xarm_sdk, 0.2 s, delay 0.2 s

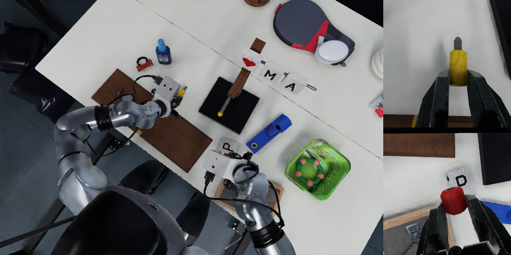R 258 -80 100, 22 39 -89, 92 23 33, 23. L 337 155 38, 73 -6 -68, -1 -100 8, 15. Camera 137 -44 833, 18 13 -98, 59 -81 0
right.set_servo_cartesian([258.1, -80.2, 99.6, 159.8, -17.9, 110.3])
right.set_gripper_position(244)
left.set_servo_cartesian([337.2, 154.8, 38.1, 173.4, -47.1, 4.5])
left.set_gripper_position(160)

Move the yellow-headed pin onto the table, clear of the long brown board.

right.set_servo_cartesian([208.8, -59.0, 26.8, 179.9, -19.4, 104.2])
right.set_gripper_position(0)
left.set_servo_cartesian([353.7, 170.9, 23.0, 172.9, -46.5, 25.1])
left.set_gripper_position(0)
